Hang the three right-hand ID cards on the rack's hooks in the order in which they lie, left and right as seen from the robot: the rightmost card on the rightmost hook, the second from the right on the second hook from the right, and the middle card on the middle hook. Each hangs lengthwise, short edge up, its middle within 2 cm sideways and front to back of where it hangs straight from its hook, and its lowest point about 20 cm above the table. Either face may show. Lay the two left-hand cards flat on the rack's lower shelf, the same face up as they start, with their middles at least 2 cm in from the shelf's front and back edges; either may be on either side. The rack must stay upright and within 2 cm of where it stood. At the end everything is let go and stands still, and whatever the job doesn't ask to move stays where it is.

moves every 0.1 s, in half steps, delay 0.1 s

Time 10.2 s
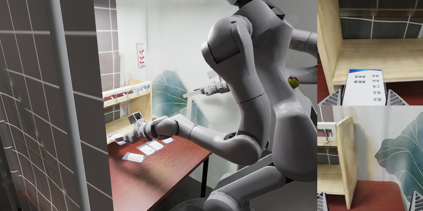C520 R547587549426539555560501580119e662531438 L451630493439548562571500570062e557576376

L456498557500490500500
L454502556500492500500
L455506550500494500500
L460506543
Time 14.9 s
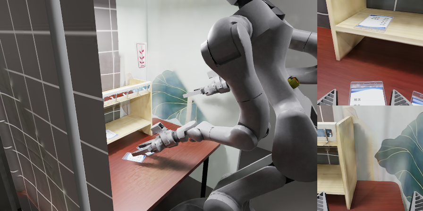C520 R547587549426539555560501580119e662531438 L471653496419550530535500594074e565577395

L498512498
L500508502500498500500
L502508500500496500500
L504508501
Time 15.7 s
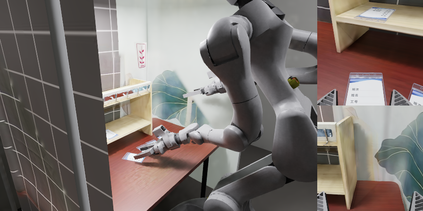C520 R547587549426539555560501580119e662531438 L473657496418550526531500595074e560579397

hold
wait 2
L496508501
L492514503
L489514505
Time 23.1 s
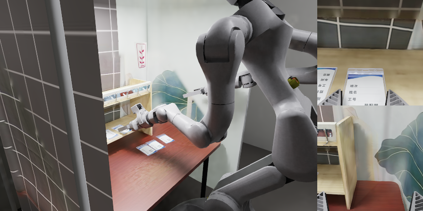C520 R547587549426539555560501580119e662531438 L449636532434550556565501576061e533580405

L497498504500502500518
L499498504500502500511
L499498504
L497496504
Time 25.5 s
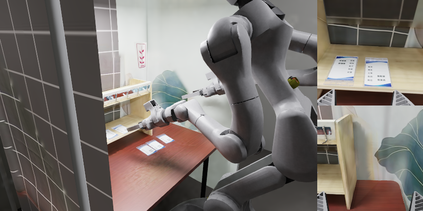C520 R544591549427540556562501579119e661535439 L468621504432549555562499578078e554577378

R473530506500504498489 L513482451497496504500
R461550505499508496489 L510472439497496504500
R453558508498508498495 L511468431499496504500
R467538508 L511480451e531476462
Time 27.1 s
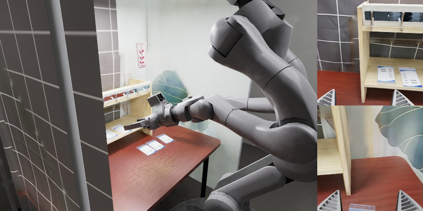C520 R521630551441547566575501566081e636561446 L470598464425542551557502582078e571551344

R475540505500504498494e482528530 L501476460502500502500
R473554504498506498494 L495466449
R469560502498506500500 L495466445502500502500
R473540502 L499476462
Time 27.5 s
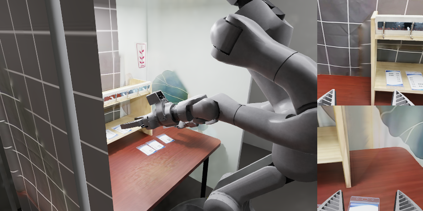C520 R517641551445548568578500563074e630566450 L468591454424540552557503582078e575540338

R481534504500502500500e486520528 L498480467502498502500
R487534506e492520531 L494478467
R489530507500502498500 L496482469502500502500
R491522507 L497486475
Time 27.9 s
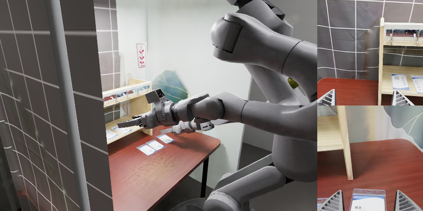C520 R514650551446549568579500562074e626569453 L467587447423538552557503582078e579531334

R489518505 L499490480
R493516505e499512522 L498490484
R495512507e501512522 L498490488502500502500
R495506507 L499492490
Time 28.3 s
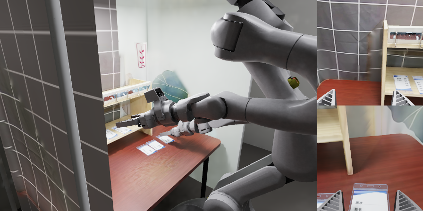C520 R513654551447550569579500561074e624570455 L466584444423537552557503582078e581526333

R495506505 L500498488
R495508503 L499498490
R495508503 L499496490
R495506505498502500500 L497492492
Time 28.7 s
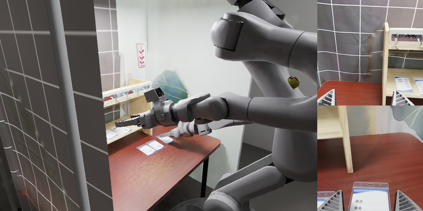C520 R512656551447550569579500561074e624571457 L466584442423537552557503582078e581524333

R495502505 L499494496e495492493
R499500506e503504510 Le493494495
R501500506e507504511
R497498504
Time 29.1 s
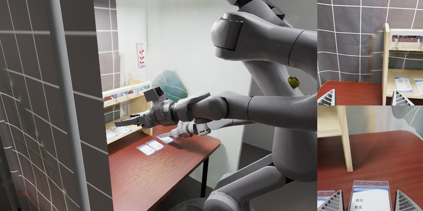C520 R512657551448551569580501560074e623572458 L466583442423537553558503582078e581522332

R497498504 L499498496
hold
hold
hold
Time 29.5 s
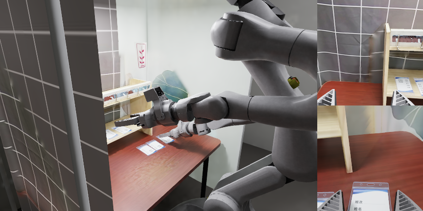C520 R512657552448550569580500560074e623572458 L466583441423536553557503582078e581522332

hold
hold
R497506504500502500500
R497512508502504500500
R495510507
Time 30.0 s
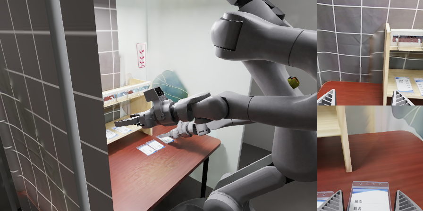C520 R512658552448551569580500560074e623572459 L466583441423536552557503582078e581522332

R495506505
R497506506500504500500
R497508508
R497504508e496506512
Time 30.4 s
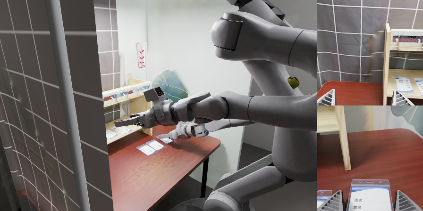C520 R511660553450551570581500558074e620573460 L466583441423536552557503582078e581522332

R501504506e502506512
R499504504
R500504502
R500504502
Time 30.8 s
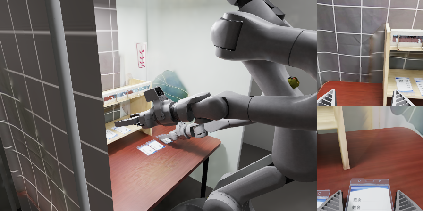C520 R511661553450551570581500558074e620574461 L466583441423536552557503582078e581522332

hold
hold
hold
hold
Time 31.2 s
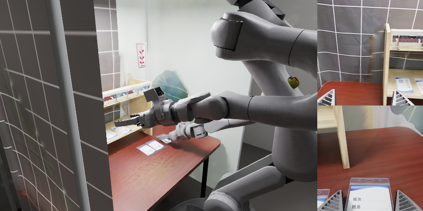C520 R511662553450551570582500558074e620574461 L466583441423536552557503582078e581522332

hold
hold
R500502500
hold
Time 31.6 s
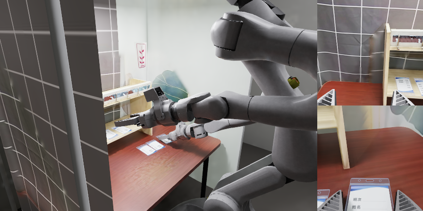C520 R511662553450550570582500558074e619574461 L466583441423536552557503582078e581522332

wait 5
R500502500
hold
hold
hold
hold
R502500500
R502496500
hold
hold
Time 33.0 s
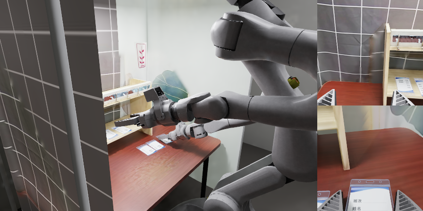C520 R510661554450550571582500558074e619574461 L466583441423536552557503582078e581522332

R504502499
R504502499
R502502498
hold
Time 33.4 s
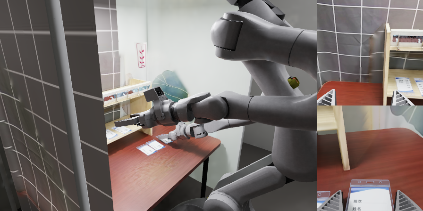C520 R510661554450550570582500558074e619574461 L466583441423536552557503582078e581522332

hold
R502502500500500500495
R502500500500500500495
R500500500500500500495
R500500500500500500495
R500500500500500500495
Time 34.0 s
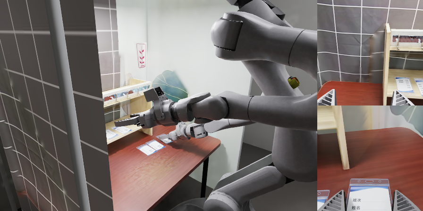C520 R511661554450550570582500558067e620574461 L466583441423536552557503582078e581522332

R500500500500500500495
R500500500500500500495
R500500500500500500495
R500500500500500500495
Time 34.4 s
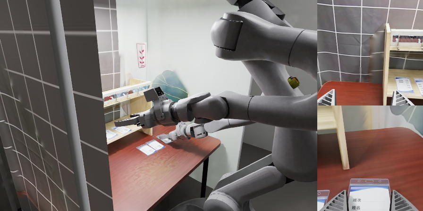C520 R511661554450550570582500558062e620574461 L466583441423536552557503582078e581522332

R500500500500500500495
R500500500500500500509
hold
hold
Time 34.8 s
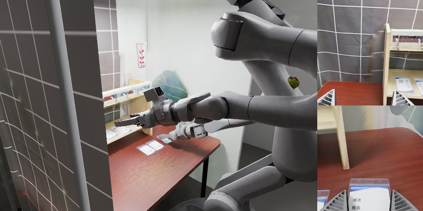C520 R511661554450550570582500558062e620574461 L466583441423536552557503582078e581522332

hold
R498476498507500505500
R499452496513498510500
R496416485522494517500
R496390481528492520500
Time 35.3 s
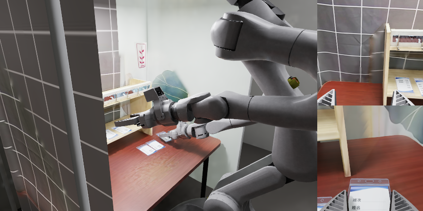C520 R510655553447543573581500559062e622573460 L466583441423536552557503582078e581522332

R493382477529490522500
R491382475529488522500
R488382472529488524500
R486382472527486524500
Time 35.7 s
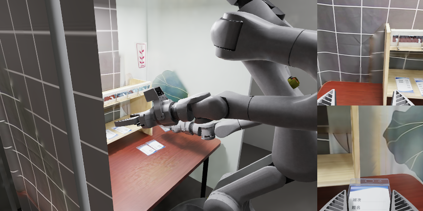C520 R509631549437519575577500564062e630571460 L466583441423536552557503582078e581522332

R483384474527486524500
R479382473527486526500
R475384476527486528500
R470382482527486528500
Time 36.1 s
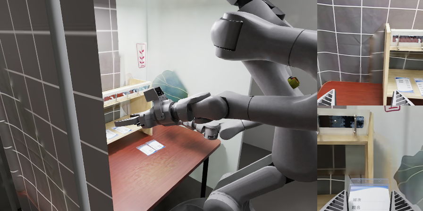C520 R506609544429494570571500571062e633572463 L466583441423536552557503582078e581522332

R469402490523488523500
R470422498519492521500
R475444503514494516500e468514514
R477460503509496511500e471510508
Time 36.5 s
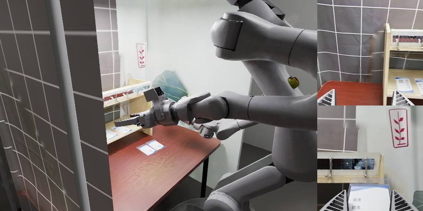C520 R501592543427474564566500575062e630575468 L466583441423536552557503582078e581522332

R488478500505498505500
R492488497
R496492497
R496492497
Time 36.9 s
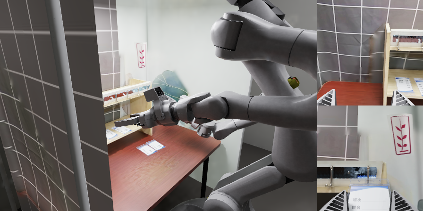C520 R499589544427470562565500576062e628576469 L466583441423536552557503582078e581522332

R496492497
R496492497
R496494497
hold
hold
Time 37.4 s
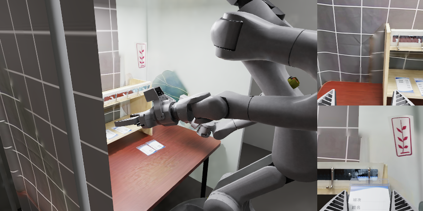C520 R499588544427470562565500576062e627576469 L466583441423536552557503582078e581522332

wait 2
R496504501
R493508505
R493508505
R493506505
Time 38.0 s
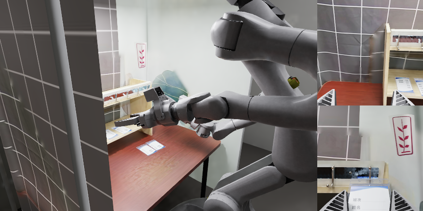C520 R498589544427469561565499576062e626576470 L466583441423536552557503582078e581522332

R495504505
R497504504
R497504504
R497504504
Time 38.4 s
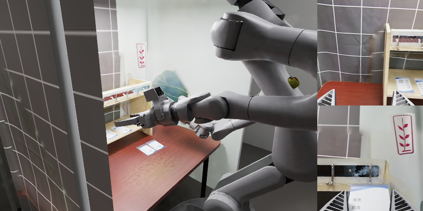C520 R497590545427469561564499576062e625577471 L466583441423536552557503582078e581522332

R497504504
R499504504
hold
hold
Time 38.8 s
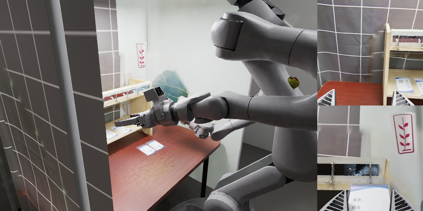C520 R496590545427469561564499576062e624577471 L466583441423536552557503582078e581522332

hold
R502504502
R502504500
R498506502
R495506503
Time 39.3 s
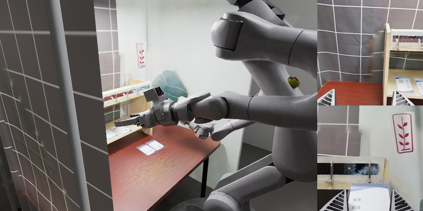C520 R496591545427469561565499576062e624577471 L466583441423536552557503582078e581522332

R498504502498500502518
R500500500498500502518
R500500500500500500510
hold
